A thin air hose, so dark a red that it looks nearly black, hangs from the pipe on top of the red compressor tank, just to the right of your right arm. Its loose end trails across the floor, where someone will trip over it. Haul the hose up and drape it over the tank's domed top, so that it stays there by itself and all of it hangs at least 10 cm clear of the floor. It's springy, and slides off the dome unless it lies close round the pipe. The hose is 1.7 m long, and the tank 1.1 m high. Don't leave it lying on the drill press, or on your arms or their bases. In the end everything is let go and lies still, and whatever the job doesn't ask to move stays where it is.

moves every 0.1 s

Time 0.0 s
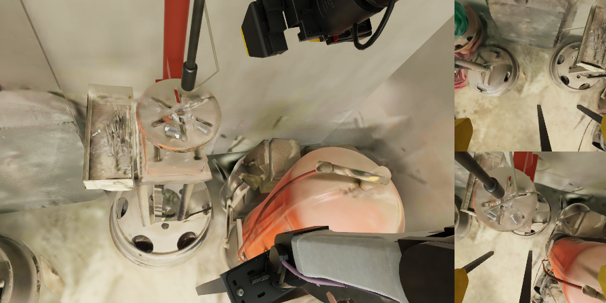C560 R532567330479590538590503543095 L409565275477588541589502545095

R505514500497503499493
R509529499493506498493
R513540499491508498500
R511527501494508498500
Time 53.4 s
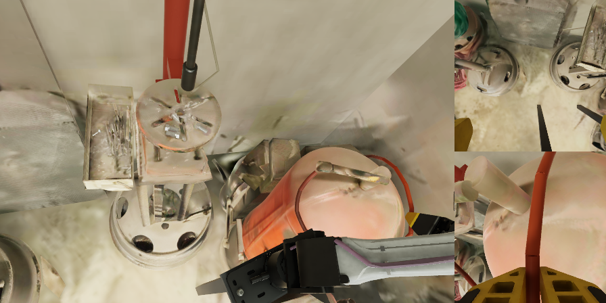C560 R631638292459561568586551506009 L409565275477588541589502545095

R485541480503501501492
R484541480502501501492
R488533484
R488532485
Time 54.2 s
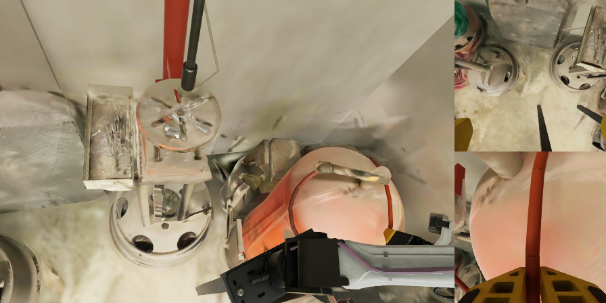C560 R626649287464558573587549504009 L409565275477588541589502545095

R488524487499498502492
R486524487499498502492
R485524487499498503492
R486523487499497503492
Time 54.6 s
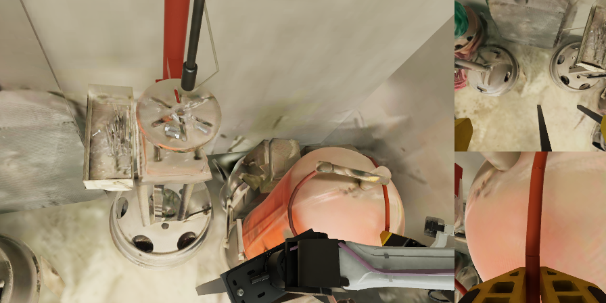C560 R625652286466557574587548503009 L409565275477588541589502545095

R486523487499497503492
R485523486498497503492
R485521487498497503492
R486519488497497503492
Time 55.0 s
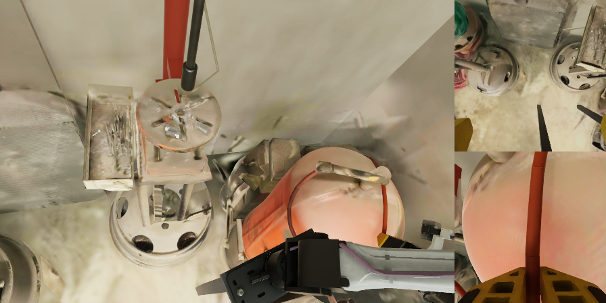C560 R624653285466557575588548503009 L409565275477588541589502545095

R488517490497496503492
R488517490497496504492
R488516490497496504492
R488516490497496504492
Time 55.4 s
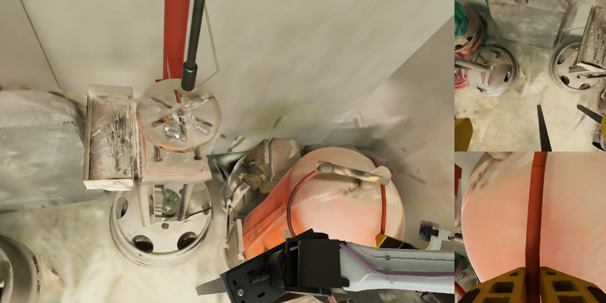C560 R623655284466556576587549503009 L409565275477588541589502545095

R490513491497497503492
R493509492497497501492
R495506494497497501492
R496504496498497501492
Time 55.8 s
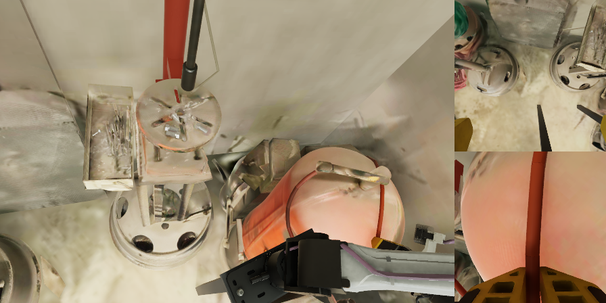C560 R622657283464556575586550504009 L409565275477588541589502545095

R497504497
R498503498
R498503499
R499502499
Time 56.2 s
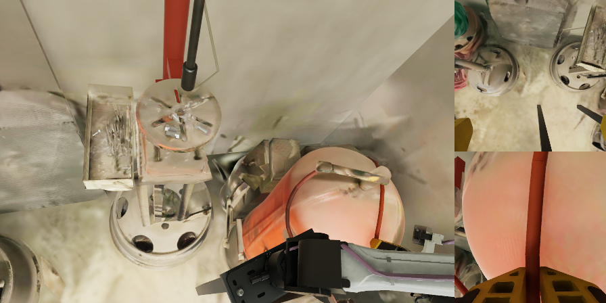C560 R621657282463556574586551504009 L409565275477588541589502545095

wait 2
R500503500
R500504500
R500504500499500499514
R500504500
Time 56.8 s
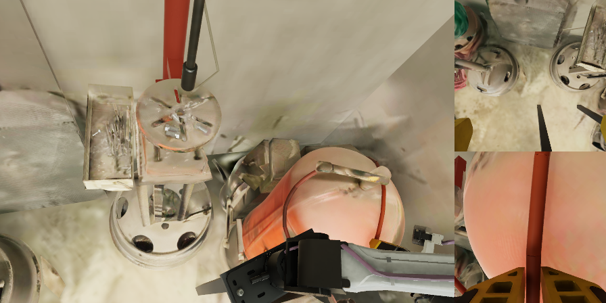C560 R620658281461557572585552505016 L409565275477588541589502545095

R501504501
R504501507503503499491
R504497511505504500492
R503496511505504500494
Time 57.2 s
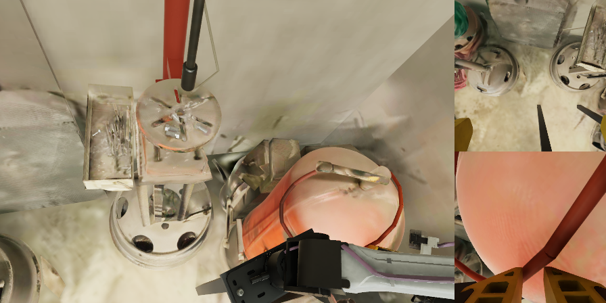C560 R620660279461561569586550505015 L409565275477588541589502545095

R502495511505504501500
R502495511505504501500
R503495511505504501500
R503495511505504501500
R503495511505504501500
R503495511505504500500
R503495511505504500500
R503495511505504500500
R503495511505504500500
R503495511505504500500
R503495511505504500500
R503495511505504500500
R503495511505504500500
R503495511505504500500
R503495511505504500500
R503495511505504500500
R503495511505504500500
R503495511505504500500
R504493509505504500500
R505491506505504500500
R506489504505504500500
R507487502505503500500
R507487503505503500500
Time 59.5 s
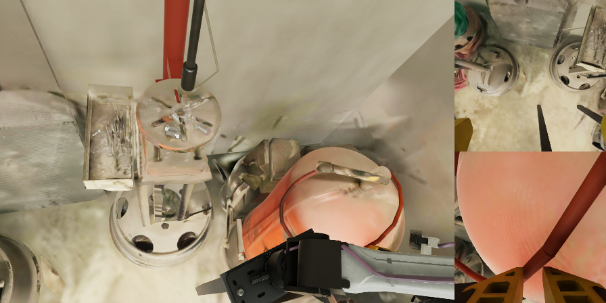C560 R620659279461560569586551504013 L409565275477588541589502545095

R507487503505503500500
R507487503505504500500
R507487503505504500500
R507487503505504500500
R507487503505504500500
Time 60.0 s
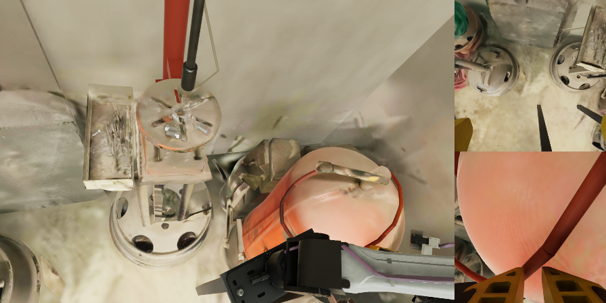C560 R621659279461560570586550505012 L409565275477588541589502545095

R506488503505504500500
R501490502503503502500
R498492502502501503500
R497494500
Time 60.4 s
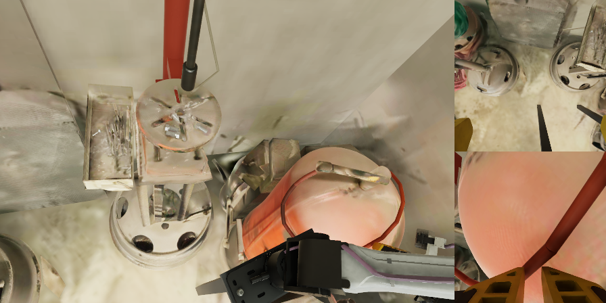C560 R623657280463558573587549505012 L409565275477588541589502545095

R497496499
R497498499
R498499498
hold
